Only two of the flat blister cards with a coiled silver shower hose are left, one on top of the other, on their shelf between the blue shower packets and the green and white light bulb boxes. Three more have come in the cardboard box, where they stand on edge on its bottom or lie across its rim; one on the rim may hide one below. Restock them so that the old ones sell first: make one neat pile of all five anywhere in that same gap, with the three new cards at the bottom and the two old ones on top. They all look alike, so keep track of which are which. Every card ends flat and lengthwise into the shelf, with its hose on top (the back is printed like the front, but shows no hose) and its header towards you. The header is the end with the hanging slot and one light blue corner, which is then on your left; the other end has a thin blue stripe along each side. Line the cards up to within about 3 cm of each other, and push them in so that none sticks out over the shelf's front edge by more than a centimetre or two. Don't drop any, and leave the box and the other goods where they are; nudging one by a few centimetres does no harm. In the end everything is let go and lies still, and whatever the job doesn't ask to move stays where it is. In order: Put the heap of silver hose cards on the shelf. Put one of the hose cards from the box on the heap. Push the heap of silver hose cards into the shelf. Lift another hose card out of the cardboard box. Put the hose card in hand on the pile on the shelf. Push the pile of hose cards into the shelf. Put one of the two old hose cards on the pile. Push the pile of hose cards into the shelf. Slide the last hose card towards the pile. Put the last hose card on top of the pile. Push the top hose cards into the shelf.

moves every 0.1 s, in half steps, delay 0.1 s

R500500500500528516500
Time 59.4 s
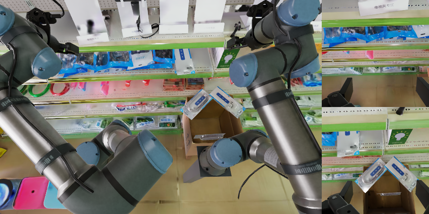C563 R579631384500586551600500501087 L397631379497586550600502502088

R500500500500556532500
R500500500499588552500
R500500500500600559500
R500500500499608564500
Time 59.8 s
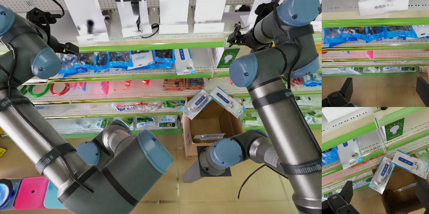C563 R579631384500586551594517471087 L397631379497586550600502502088

R500500500500606563500
R500500500501594557500
R500500502499584550500
R506510501496550532500
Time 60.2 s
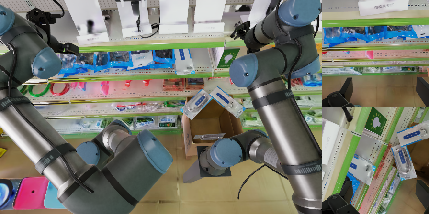C563 R579631384500586551536548420087 L397631379497586550600502502088

R512520500493524519500
R516528500491506509500
R516530502491506509500
R514530502491506509500
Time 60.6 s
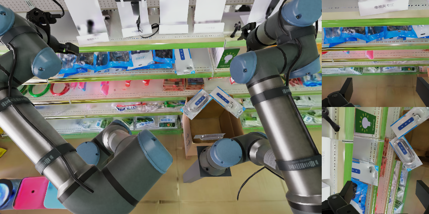C563 R581635384497588548515547413087 L397631379497586550600502502088

R512526500493506507500
R514526500491506509495
R514526502491506509495
R516528502490506511495
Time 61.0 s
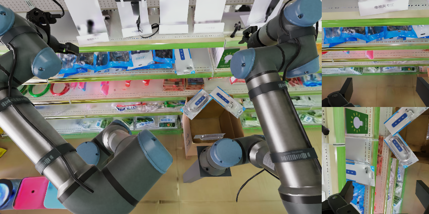C563 R583639383495590544510544411087 L397631379497586550600502502088

R514528502491506509500
R516530502491506509500
R516530502491506509500
R512522502493504507500
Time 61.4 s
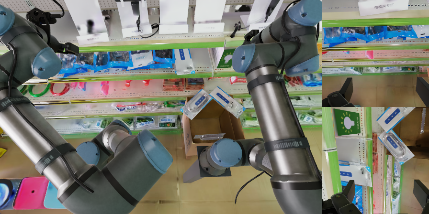C563 R586645384490592538503538408082 L397631379497586550600502502088

R512522502493504507500
R512522502493504507500
R516528502493506509500
R516530502490506511500
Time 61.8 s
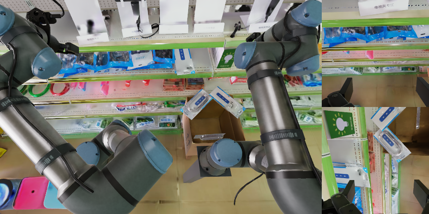C563 R588648384487593534499535406082 L397631379497586550600502502088

R516530502490506511500
R516528502490506511500
R512520502495504507500
R512520502493504507494
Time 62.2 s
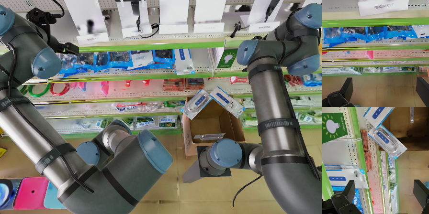C563 R591654384482594530493529405082 L397631379497586550600502502088

R512524502493504507494
R516528502491506509495
R516528502493506509500
R516528502491506509500
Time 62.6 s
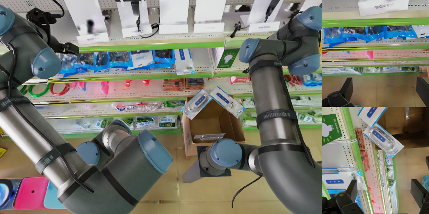C563 R594658385478594526488524404076 L397631379497586550600502502088

R516528500490506511500
R512522500493504507500
R512520502495504507500
R512522502493504507500
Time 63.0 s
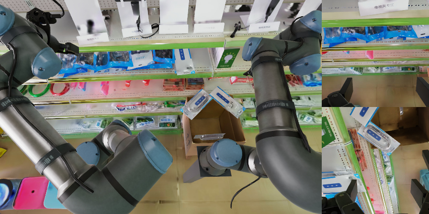C563 R597663385474594522484518403076 L397631379497586550600502502088

R516530502490506511500
R516528502490506511500
R516528502492506511500
R516526502492506511500
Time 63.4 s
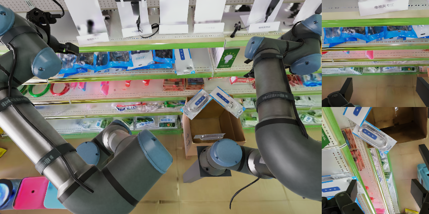C563 R600668385468593518480512403076 L397631379497586550600502502088

R512520502493504507500
R512520502493504507494
R512522500493504507494
R516528500492506511494
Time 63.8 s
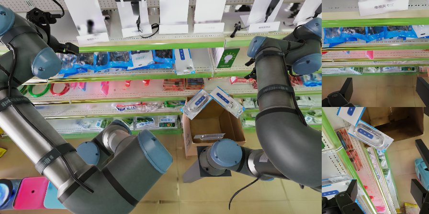C563 R602672385464592515476506403073 L397631379497586550600502502088

R516526502490506511500
R516526502490506511500
R516526502491506509500
R510520501495504507500
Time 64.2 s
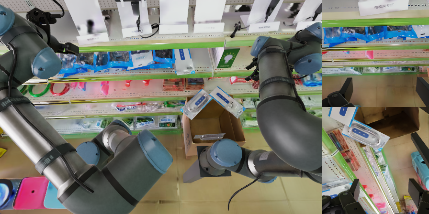C563 R605677385458590511472499404070 L397631379497586550600502502088

R512520502495504507500
R512522502495506509500
R516528500490506511500
R516528500490506511500
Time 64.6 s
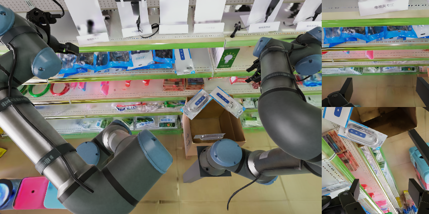C563 R607681385454588509469494405070 L397631379497586550600502502088

R516528502490506511500
R516528502493508509500
R510518501495504507500
R512518502495504507495
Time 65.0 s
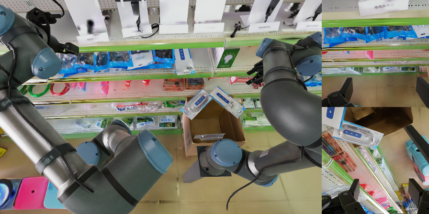C563 R610686385449586506466487407070 L397631379497586550600502502088

R512520502493504509495
R516528502492506511495
R516528502492506511500
R518528502492506511500
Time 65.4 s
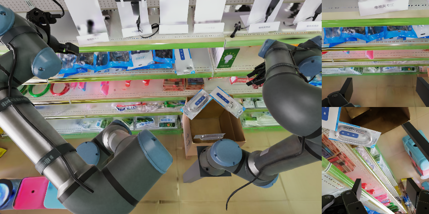C563 R612690385444583504464481409065 L397631379497586550600502502088

R516526502491506509500
R510518501495504507500
R510518501495506507500
R514522502495506509500
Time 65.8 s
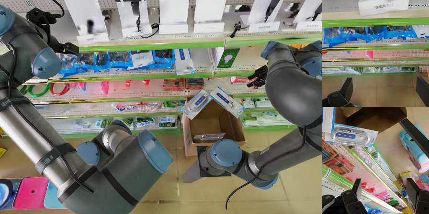C563 R615695386440580503462475411065 L397631379497586550600502502088

R518528500490506511500
R516528502492506511500
R516526502493506509500
R516528502493508509500
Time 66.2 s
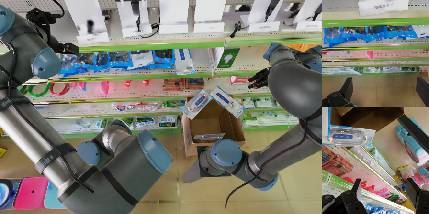C563 R617699386435576502461469413065 L397631379497586550600502502088

R512520502493504507500
R512520502493506509494
R514520502495504509494
R516528500492506511495
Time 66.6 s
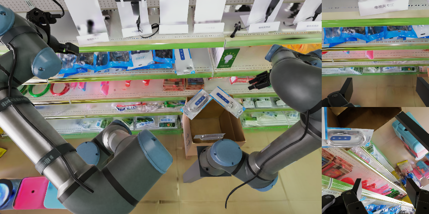C563 R620703386431572501460462417062 L397631379497586550600502502088

R516528502493506509500
R516528502493508509500
R516528502492508511500
R512520502495504509500
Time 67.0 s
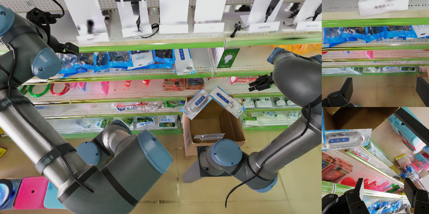C563 R623709386426568501459456420059 L397631379497586550600502502088

R512520502495504507500
R514522502493504507500
R516528502492508511500
R516528502492506511500
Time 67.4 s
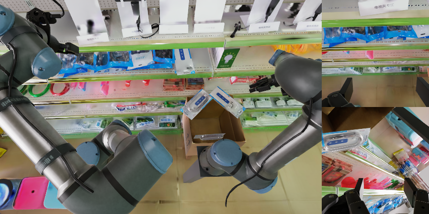C563 R625713386423564500459451423059 L397631379497586550600502502088

R516528502492506511500
R518528502493506509500
R514522502493506507500
R512522500495506507500
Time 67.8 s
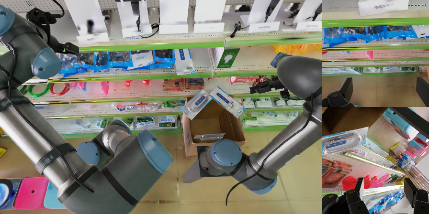C563 R628717387419559501459445427059 L397631379497586550600502502088

R512524502493506509500
R516530502492506511500
R516528502492506511500
R516528502492506511500
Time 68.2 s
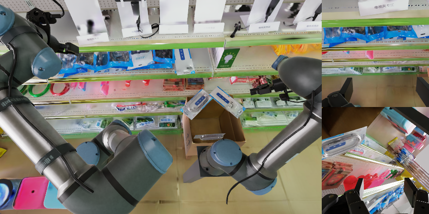C563 R631722387416554501460439432059 L397631379497586550600502502088

R516528502493506509500
R514524502495506507500
R514524500495506507500
R514524500493506509500
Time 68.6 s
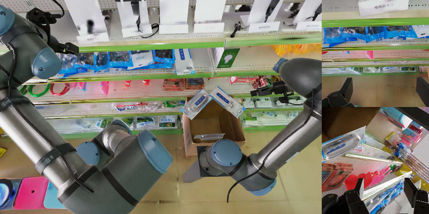C563 R634727387413549503461434436059 L397631379497586550600502502088

R516528502492506511500
R514528502492506511500
R516530502492506511500
R516530502493506509500
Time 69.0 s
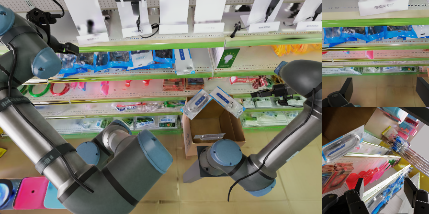C563 R636731387410543504463429440059 L397631379497586550600502502088

R514524502495506507500
R512524500495506509500
R514526500493506509500
R516530500492506511500
